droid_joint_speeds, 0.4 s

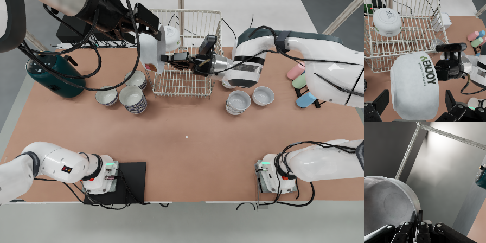R joints 19 -4 29 -126 135 120 -75, 346 89 534, 4 97 22, 41 19 -89, 6. L joints -21 -33 -22 -107 -16 111 -30, 300 118 650, 36 -44 -82, -29 -89 34, 89. Camera -55 18 936, 36 1 -93, -1 -100 -2

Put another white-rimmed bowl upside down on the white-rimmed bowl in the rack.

[0.00, 0.00, 0.00, 0.00, 0.00, 0.00, 0.01, 1.00, 0.01, 0.00, -0.01, 0.00, 0.00, 0.00, 0.00, 0.00]
